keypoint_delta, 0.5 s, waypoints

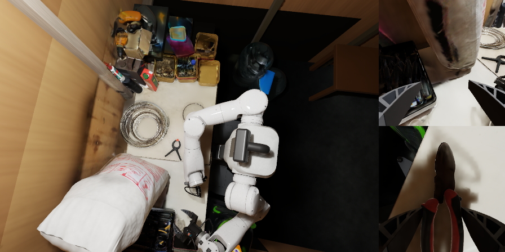R 42 1324 -170, 7 97 -24, -96 0 -28, 58. L -62 1137 -347, -69 60 40, 51 3 86, 90. Camera 1360, 0 99 15, 100 0 0

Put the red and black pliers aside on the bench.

R501503496461500488538500511
